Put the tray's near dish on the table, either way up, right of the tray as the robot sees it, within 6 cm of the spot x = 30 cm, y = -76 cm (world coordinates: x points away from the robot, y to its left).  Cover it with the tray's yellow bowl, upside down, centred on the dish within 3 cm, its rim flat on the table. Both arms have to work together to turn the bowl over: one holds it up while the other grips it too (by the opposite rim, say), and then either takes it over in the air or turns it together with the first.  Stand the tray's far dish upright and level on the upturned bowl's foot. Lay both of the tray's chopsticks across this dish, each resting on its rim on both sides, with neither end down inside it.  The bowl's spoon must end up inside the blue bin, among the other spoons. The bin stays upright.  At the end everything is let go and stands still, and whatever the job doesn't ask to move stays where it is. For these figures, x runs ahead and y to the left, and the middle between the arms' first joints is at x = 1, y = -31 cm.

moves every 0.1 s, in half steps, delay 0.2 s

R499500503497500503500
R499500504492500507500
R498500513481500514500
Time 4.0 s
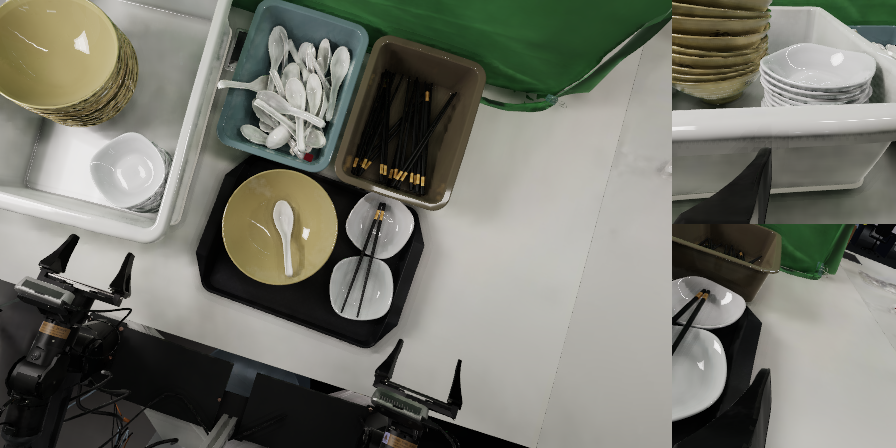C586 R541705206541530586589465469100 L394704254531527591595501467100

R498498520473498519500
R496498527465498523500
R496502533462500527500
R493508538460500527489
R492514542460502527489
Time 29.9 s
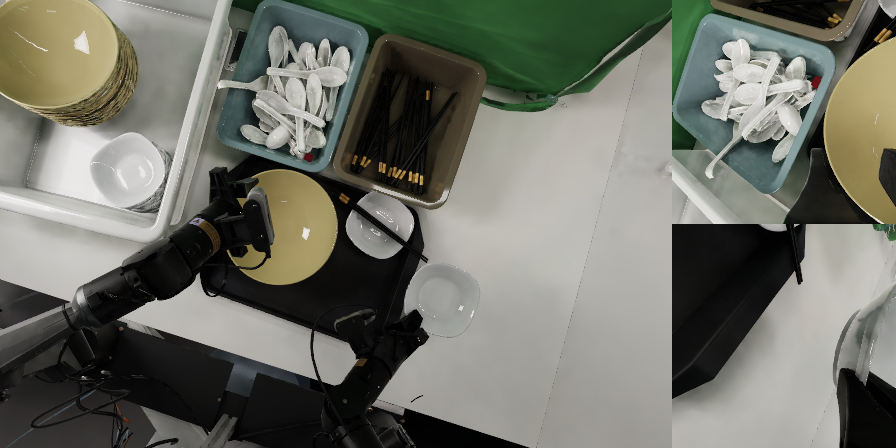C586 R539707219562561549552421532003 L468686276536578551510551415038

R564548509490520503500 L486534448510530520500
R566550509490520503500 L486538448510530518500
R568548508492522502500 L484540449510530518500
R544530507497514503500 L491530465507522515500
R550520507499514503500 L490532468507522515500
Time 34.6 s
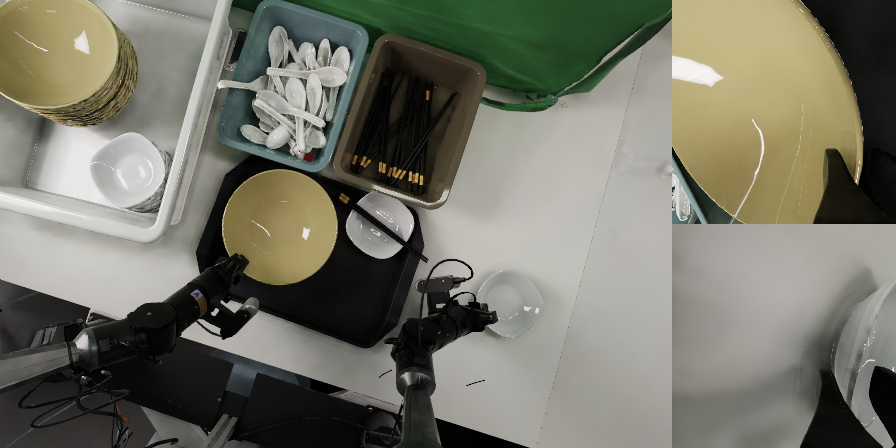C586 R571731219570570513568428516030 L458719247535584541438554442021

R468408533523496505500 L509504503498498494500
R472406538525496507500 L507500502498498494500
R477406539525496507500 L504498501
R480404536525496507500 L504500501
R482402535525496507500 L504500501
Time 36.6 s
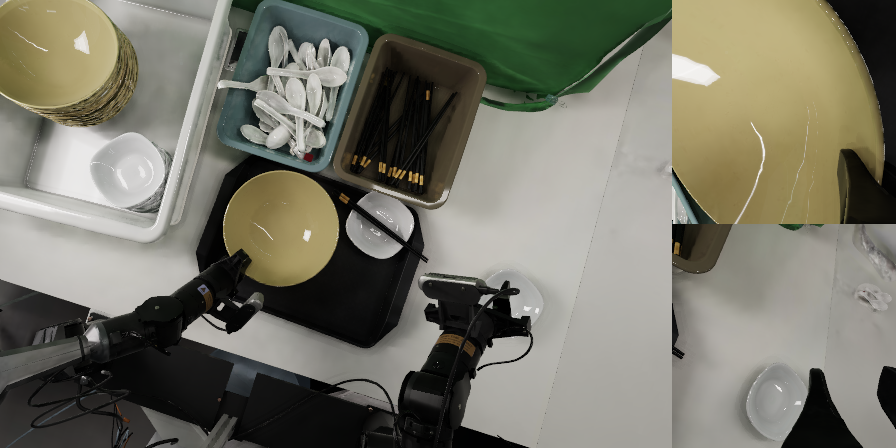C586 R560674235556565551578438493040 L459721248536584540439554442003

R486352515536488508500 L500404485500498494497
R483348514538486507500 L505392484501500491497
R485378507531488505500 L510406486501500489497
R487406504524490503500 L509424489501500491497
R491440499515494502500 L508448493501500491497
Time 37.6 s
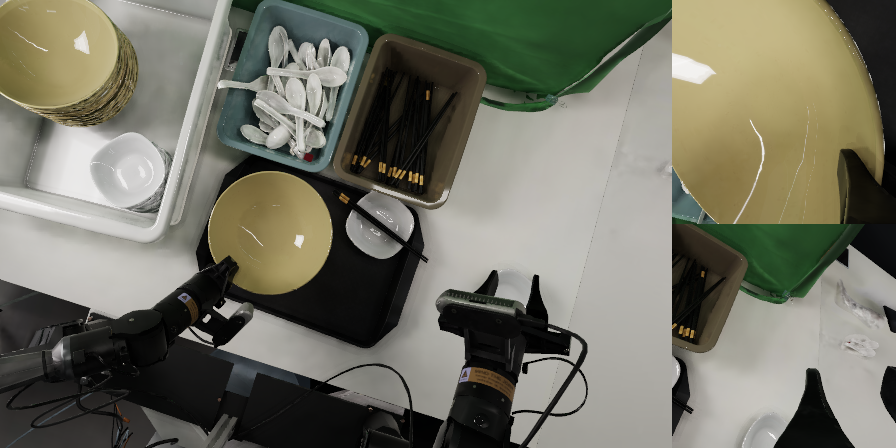C586 R557646239546555570584447486044 L456707245532586540437551441003

R497478499508498498500 L512474498501502491497
R497482499506500498500 L508484498500502494497
R498486501 L504494499
R498490501
R500496500
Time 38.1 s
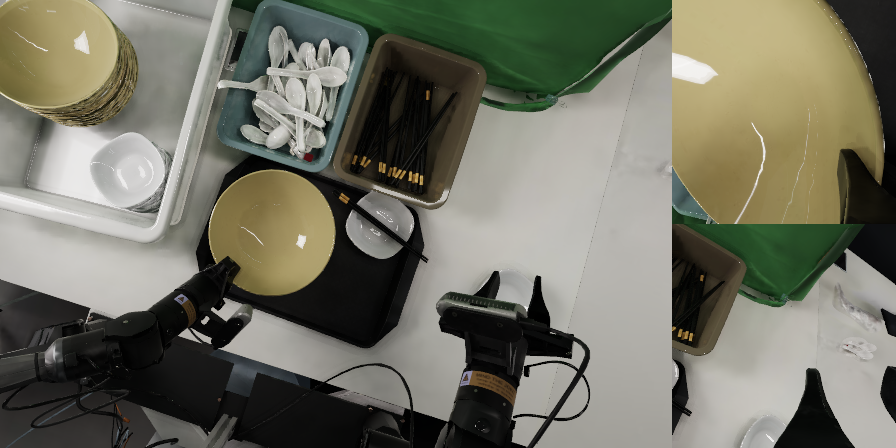C586 R557644239546554571583447486044 L458703245536584540439554442003

hold
hold
hold
hold
hold
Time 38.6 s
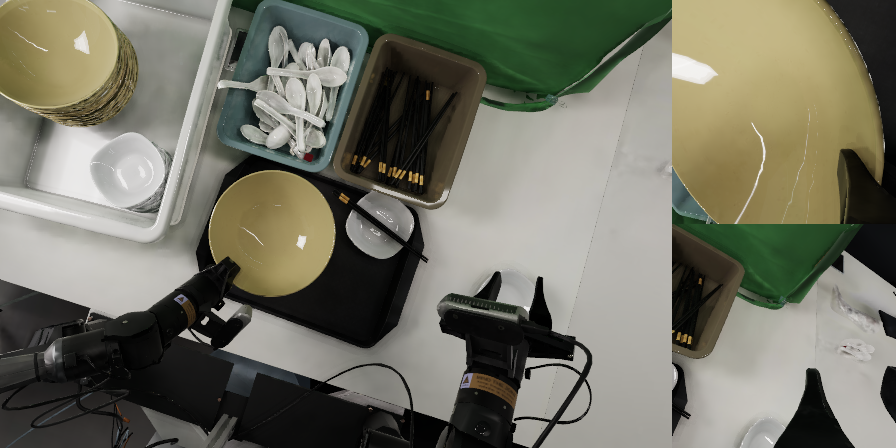C586 R557643239547553571583447485044 L458703245536584540439554442003

hold
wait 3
L513496507504504499497
L523490512507506496497
L546480525512514490497
L564476536517520488497
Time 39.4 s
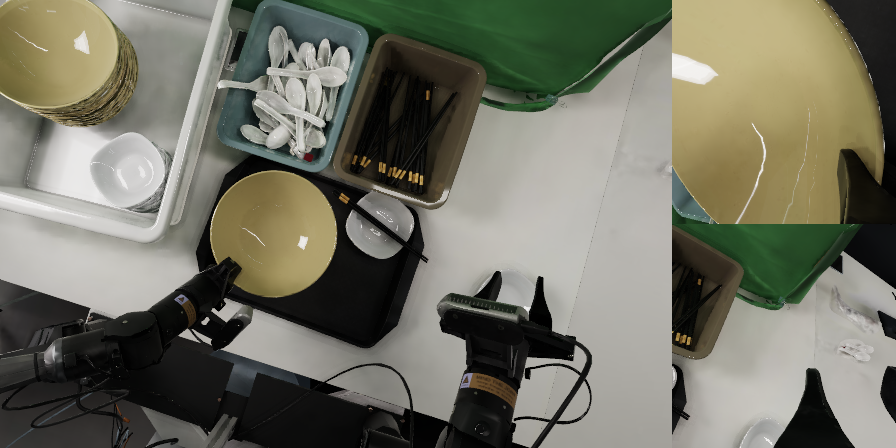C586 R557643239547552571583446485044 L459702245538583540439555442003

L561480535518520490497
L565478538520522490497
L568476542522524489497
L565476540522522489497
L571472540523524486497
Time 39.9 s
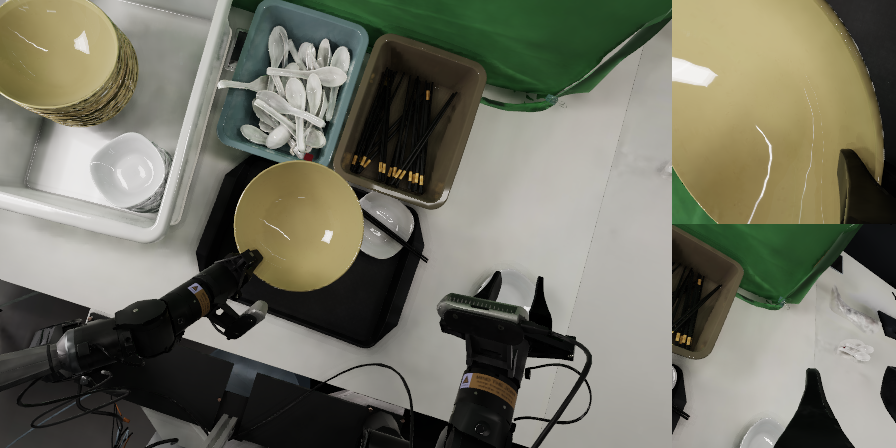C586 R557643239547552571583446485044 L470697250550576542439565455003

L575468539523524486497
L568472537521522487497
L570470535523524486497
L574470535524524484497
L568472531520520485497
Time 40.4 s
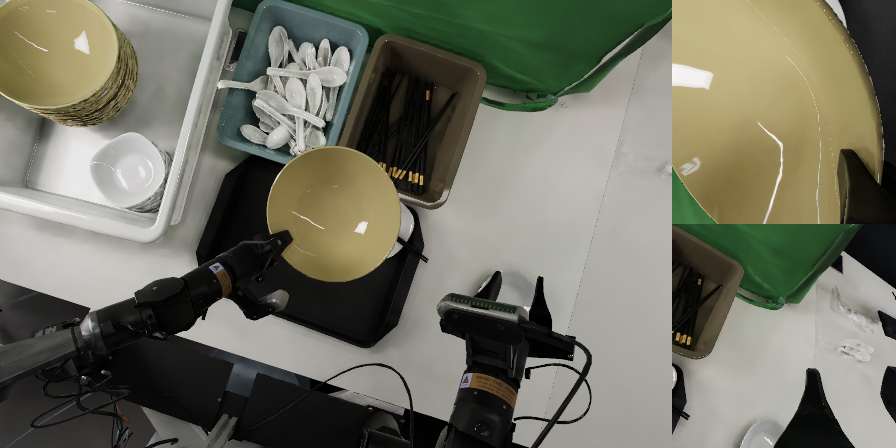C586 R557643239547552571583446485044 L484692258562565543439575475003

L572470530522520483497
L575468533523522480497
L568472529522520483497
L572470528523520480497
L576468528525522480497
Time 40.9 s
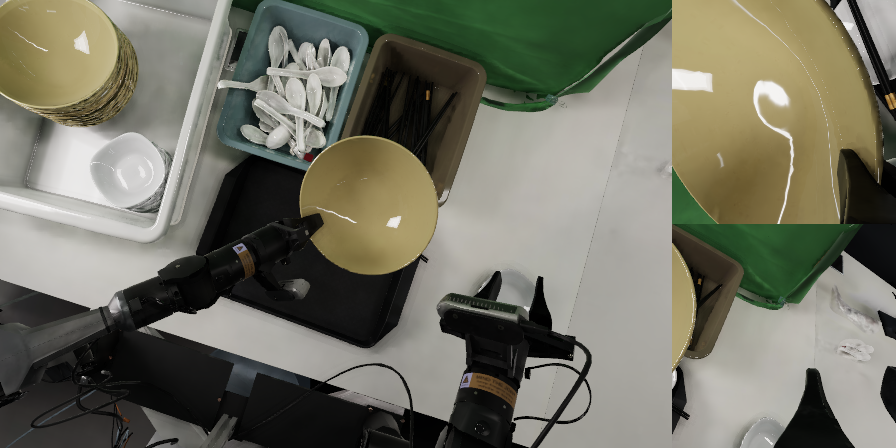C586 R557643239547552571583446485044 L498687264574552542445583495003

L564472524521518481497
L566472523525518480497
L572470523528518476497
L559472519521514479497
L563470520521512474497
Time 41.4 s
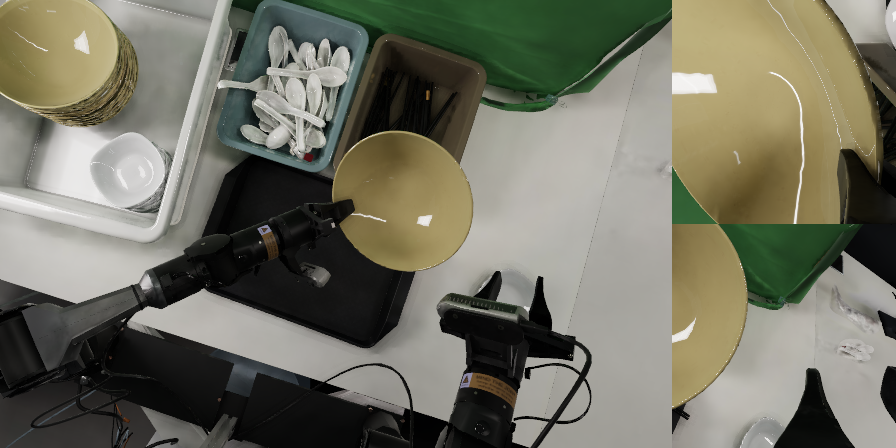C586 R557643239547552571583446485044 L511683269584537539454587516003

L568468523524514471497
L579468523532516467497
L577468520533516464497
L572470515533514464497
L564470511531512465497
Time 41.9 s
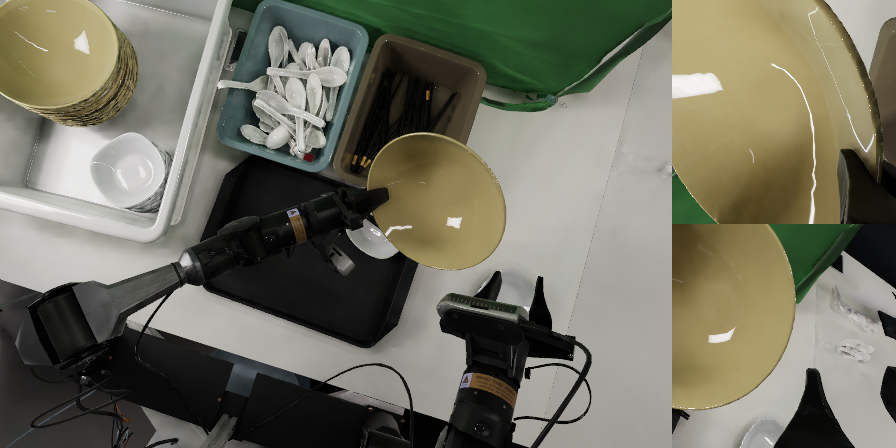C586 R557643239547552571583446485044 L525681273592517534470587539003

L542472508523508472497
L533474504519506475497
L528474504519506475497
L528474504517506474497
L520476502512504477497
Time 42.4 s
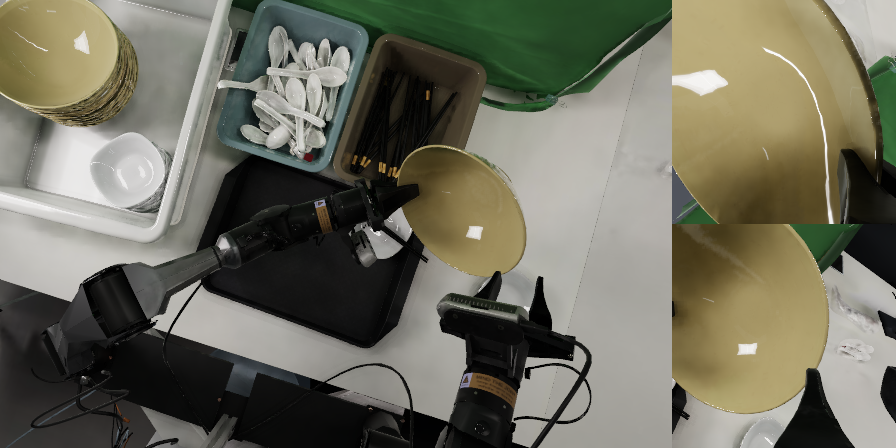C586 R557643239547552571583446485044 L536681273596497527486580558003

L515480502510504480497
L513480500510504480497
L513478500510504478497
L513480500510504478497
L511480501510504480497
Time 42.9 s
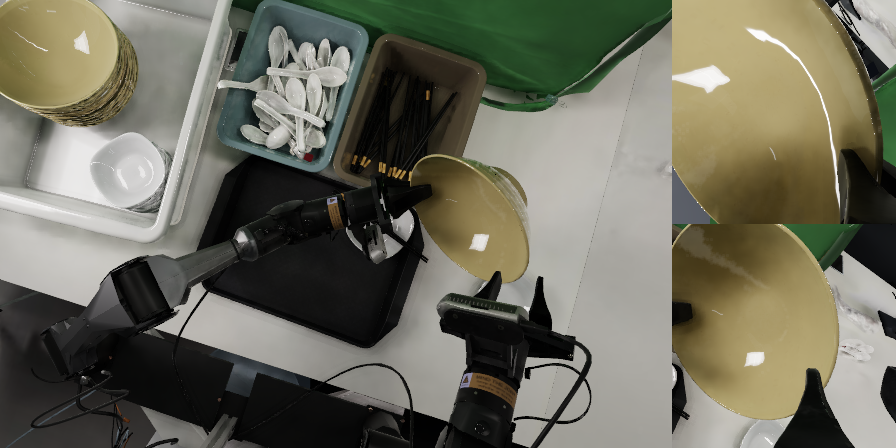C586 R557643239547552571583446485044 L541680273596484522496574567003

L508482499509504481497
L503482501506502486497
L498482501501502489497
L496482501499500492497
L496480501498500492497
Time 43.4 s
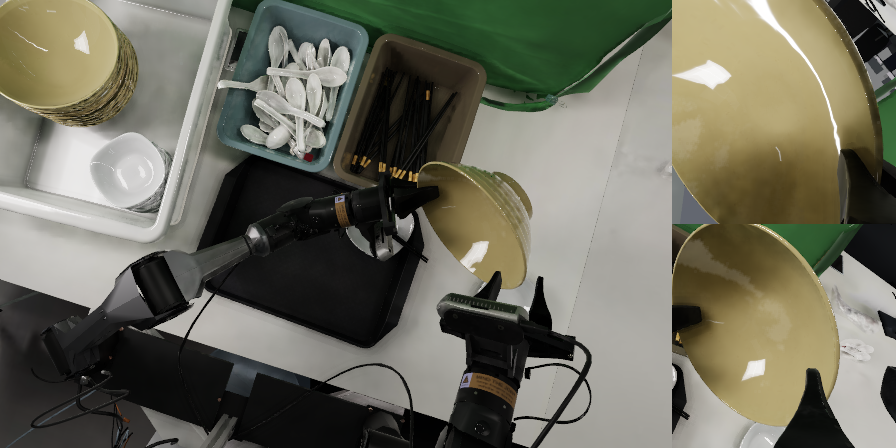C586 R557643239547552571583446485044 L543681272595476519503569573003

L496482501498500492497
L496480501497502490497
L497482503496500493497
L497488503496500495497
L497496503
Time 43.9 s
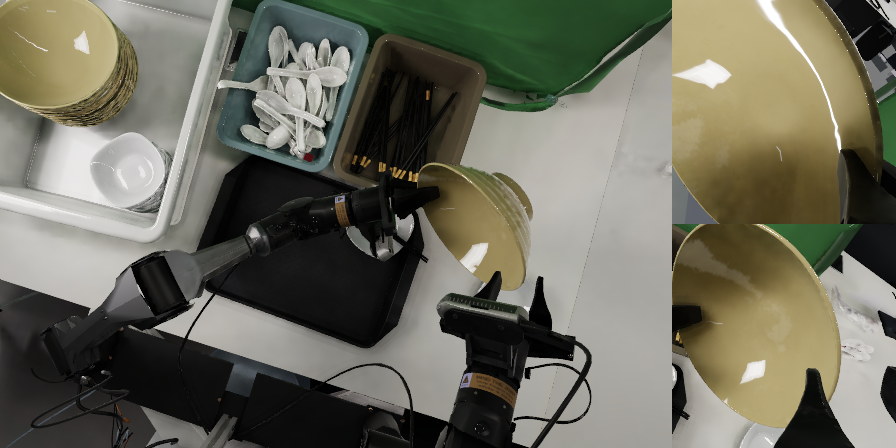C586 R557643239547552571583446485044 L543679272595474518505568573003

hold
hold
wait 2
R504504507502498499500
R509510514
R513518529504496499490
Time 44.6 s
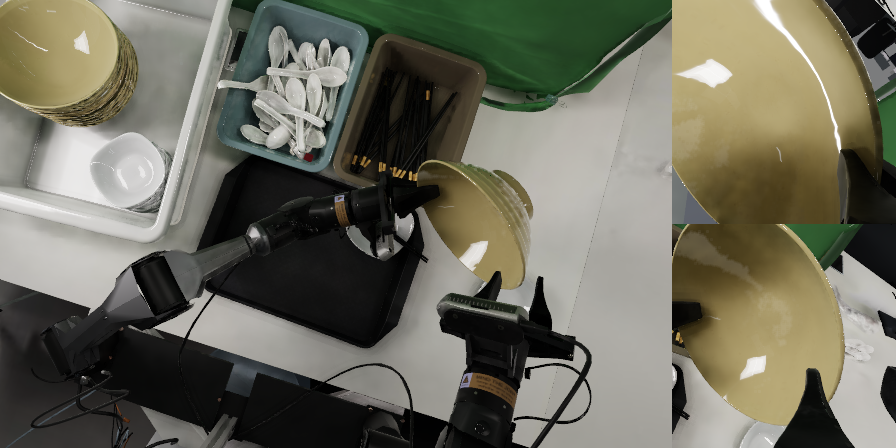C586 R557643239547552571583446485044 L543679273594472519506569572003

R518524538504498499490
R518528538502498499495
R519526534500498500486
R517522528500500500486
R514518525500500500492
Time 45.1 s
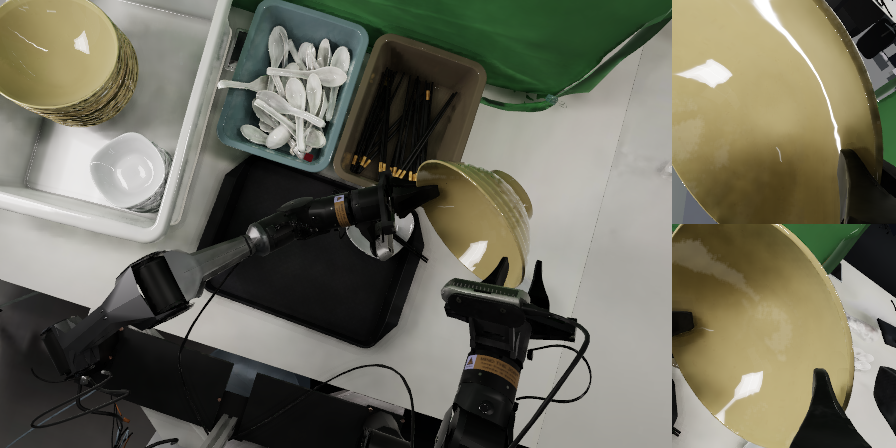C586 R560647244547550573582445485032 L543679273594473519506569572003

R511516522
R512514519
R511512513
R511512513
R511514513
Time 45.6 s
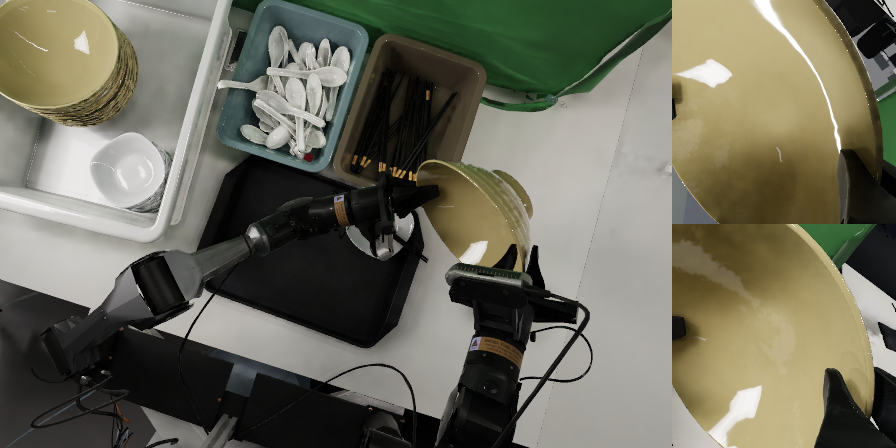C586 R562649249546549574582445485021 L542679273594472519506569572003

R511514513
R509512510499500503479
R508508506499500503479
R506506505499500503493
R501508504
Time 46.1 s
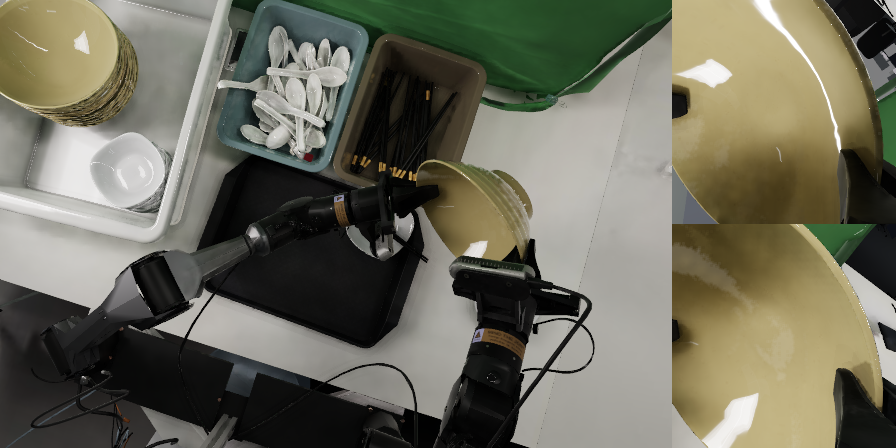C586 R564650250547549574582444485006 L542679273594472519506569572003

R501508504
R501508504
R501506504
R501504502
hold
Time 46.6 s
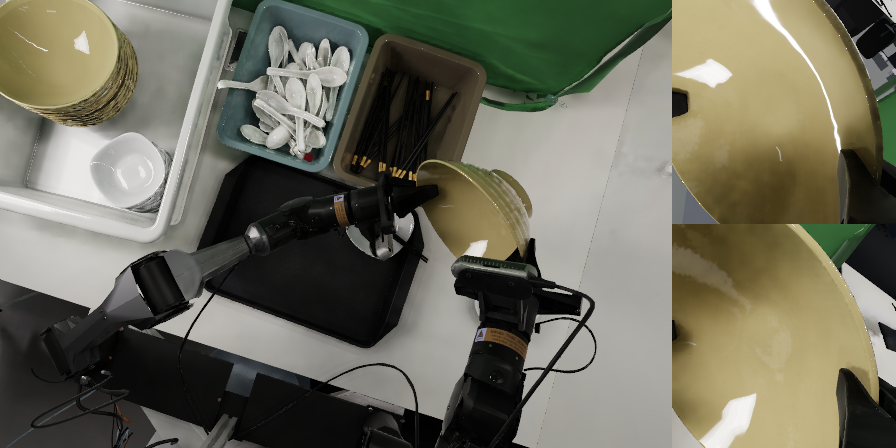C586 R564651251547549574582445485004 L542679273594473519505569572003

L500496500
hold
L500496500
L502496499
L502496499
L500496500
hold
R499504498
R499504498
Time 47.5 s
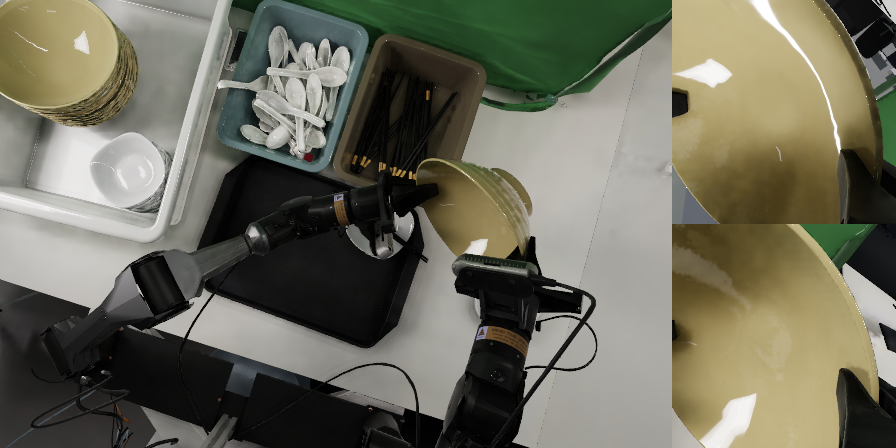C586 R564651251546549574582445485004 L542679273594473519505569572003

R499504498
L501498497499502498532
L501498497499502498532
L502506499501500502523
R500484506507500496497 L504526499501498508505
R501474508511498494497 L506534500499498511500
R500474506511500496497 L506532500499498511500
R500476506511500496497 L506532500499498511500
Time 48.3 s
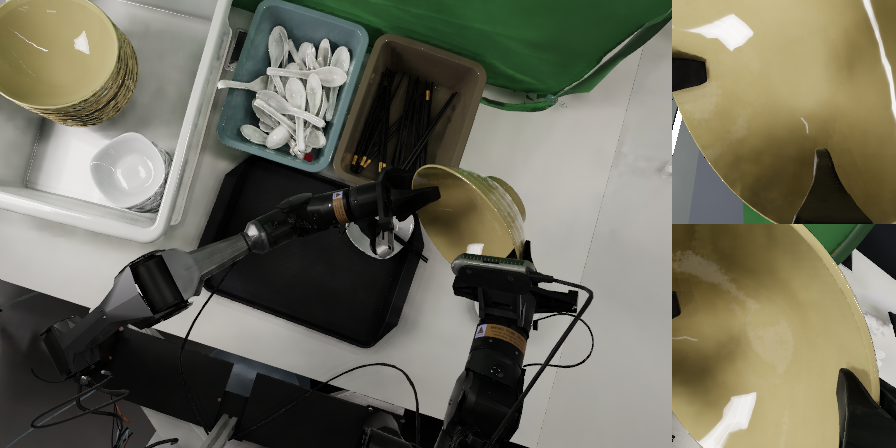C586 R564655250546554570583446487004 L541674273593467518510568572033

R500476506510500497497 L506530500499498509500
R501480504508500498497 L504524499499498509500
R508486499 L491522499
R515486500 L477520499
R528494502499498492497 L449510497496498501500
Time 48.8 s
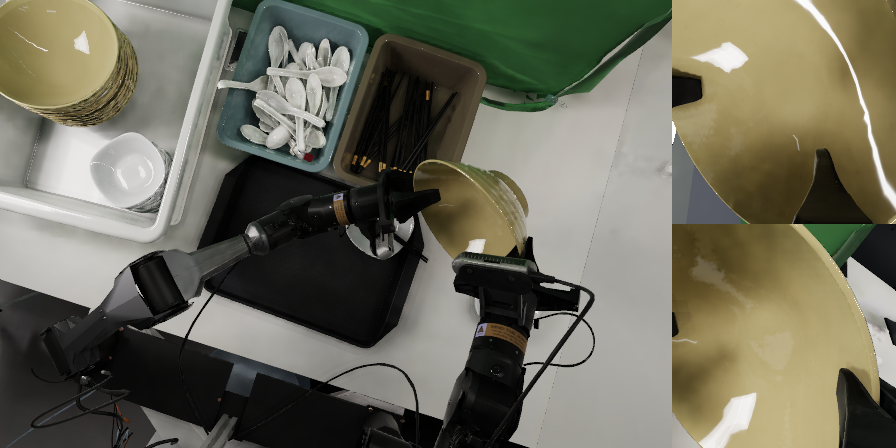C586 R564653251546551573583446486004 L542677273594471519507569572033

R544502505500498485497 L425498494491498499500
R549524503498498473497 L413476496481494500500
R551542501497496465497 L408460502471490503500
R535540499496496474497 L435462508475492502500
R536538493494496468497 L437466507471492503500
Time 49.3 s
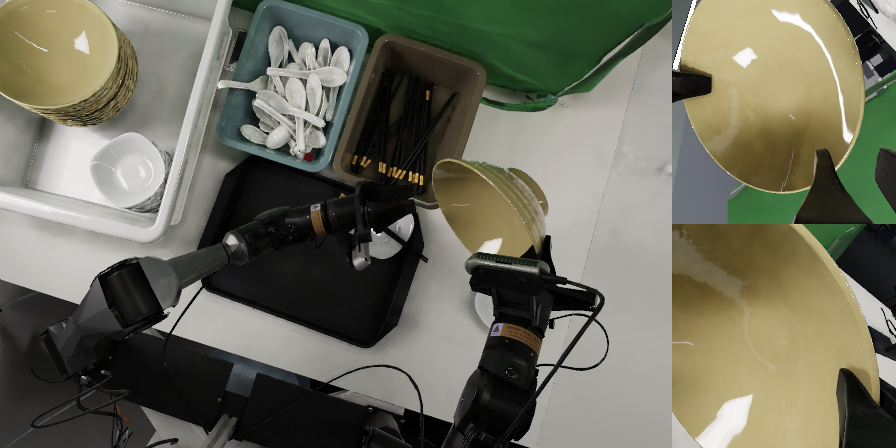C586 R571653252550545574577438486004 L531680269595479521502574567033

R537536490497496463497 L430476505465490509500
R532530490498496467497 L437486505469490508500
R533528485497494465497 L432482503467488508500
R534528483497494463497 L427484500464488507500
R531526484498494467497 L431488501467490508500
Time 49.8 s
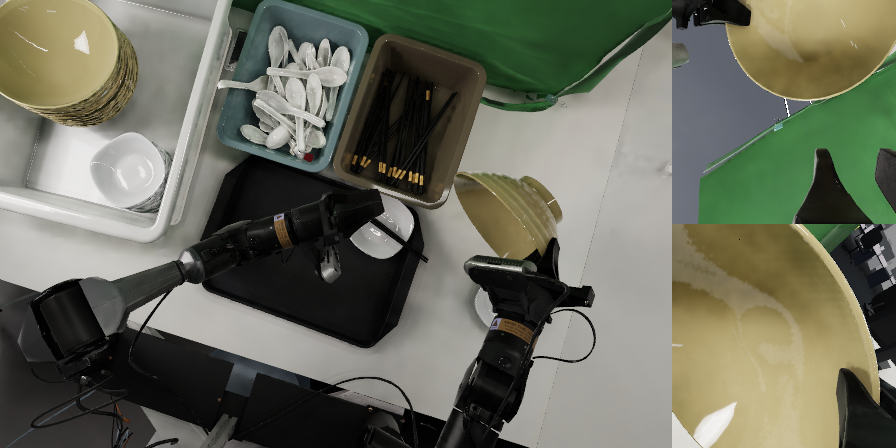C586 R578663251556537574564424490004 L518672268595488529495585552033

R530528482498494467497 L428490498466490506500
R531530480495494464497 L422492493464488507500
R529530480495494466497 L425494494466488506500
R531534478494492466497 L422496491466486505500
R530536474494492466497 L420498487466486505500
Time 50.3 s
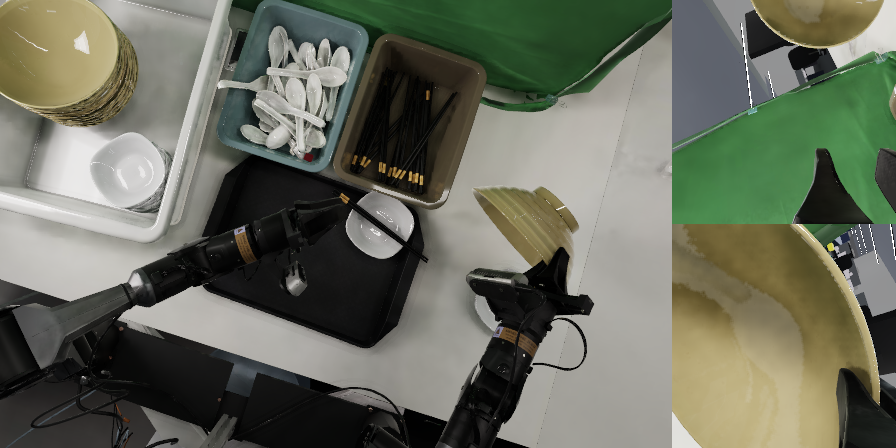C586 R585669247559524577546411493004 L504669265593500537487594533033

R526536475494490466497 L422502487466486505500
R523536474494490468497 L420504485466486505500
R524534471492490469497 L419506482463486503500
R524532469492490469497 L421508481465488503500
R521534468492492469497 L419510477465488503500
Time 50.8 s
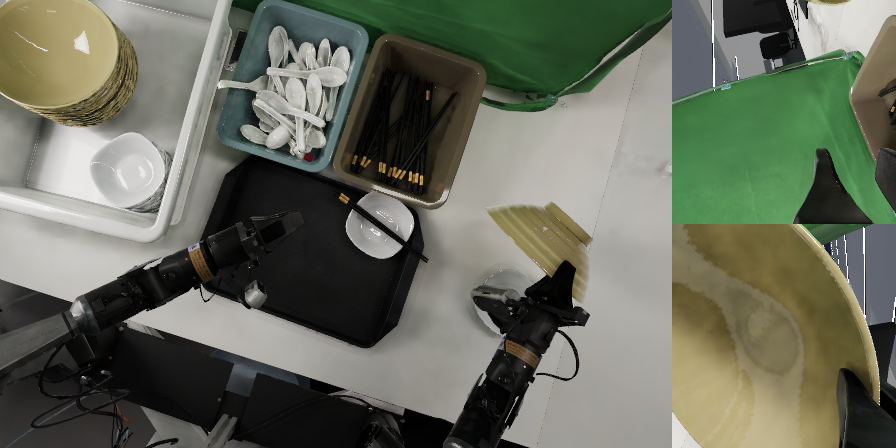C586 R590676242558513580526403498004 L487667262589512543481598511033

R518536469493492471497 L419512477465486503500
R518536469493492471497 L417514476467486502500
R515536474495494477497 L417516476467484502500
R510538480495496483497 L417518476465484501500
R507540483496498489497 L416518474465484501500
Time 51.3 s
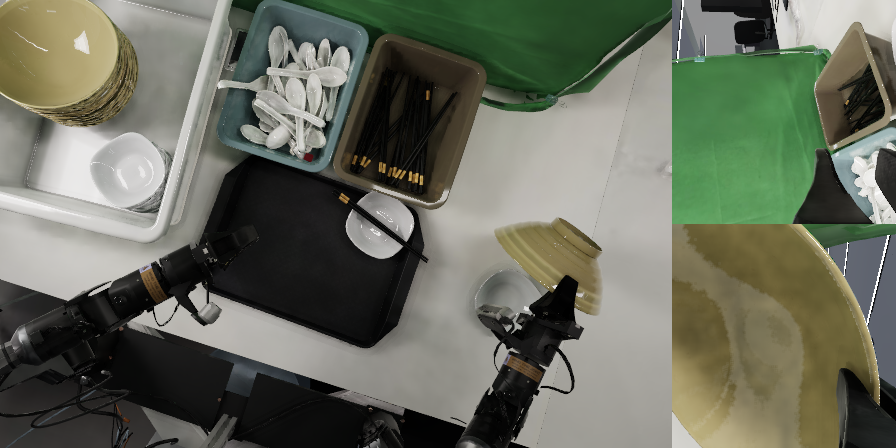C586 R595682237554505584507400502004 L470668257585523547479597489033

R507530487498500492497 L445514484475488500500
R505530488496502495497 L445518484475488500500
R504534486495504497497 L438520482472486498500
R504538486495504497497 L430522478470484499500
R500542475494504500508 L438520482475484500500
